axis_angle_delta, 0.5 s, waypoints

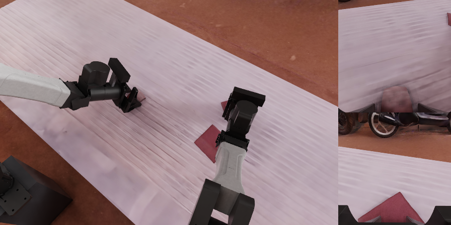R 676 -125 14, 91 27 -32, 29 -96 0, 43. L 478 206 12, 80 -27 -53, -31 -95 2, 74. Camera 183 -193 698, 41 32 -86, 62 -79 0

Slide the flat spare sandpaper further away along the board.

right position: 2.5 -1.4 -1.2; rotation: -0.23 0.85 -0.48 2.9; gripper: 4.3
left position: 0.3 0.0 0.2; rotation: 0.00 -1.00 0.00 0.8
